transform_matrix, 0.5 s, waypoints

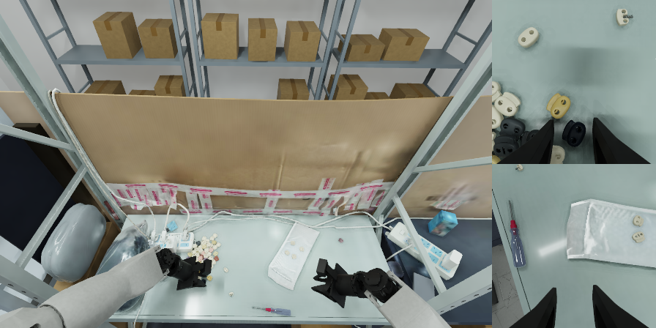R 442 -173 112, 27 61 -75, 91 -41 0, 30. L 485 210 14, 0 -55 -83, -100 -1 0, 31. Base. Camera 161 62 944, 71 -1 -71, 0 -100 1
right matrix: 0.308 0.911 0.275 0.442 0.679 -0.412 0.608 -0.173 0.667 -0.001 -0.745 0.112; gripper: 0.030
left matrix: 0.011 -1.000 0.003 0.485 -0.834 -0.011 -0.552 0.210 0.552 0.004 -0.834 0.014; gripper: 0.031
base: 0.000 0.000 0.000

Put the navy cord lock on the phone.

right matrix: 0.307 0.912 0.272 0.442 0.679 -0.410 0.609 -0.173 0.667 -0.002 -0.745 0.112
left matrix: 0.009 -1.000 0.013 0.487 -0.833 -0.015 -0.554 0.210 0.554 -0.006 -0.833 0.014; gripper: 0.012
base: 0.000 0.000 0.001
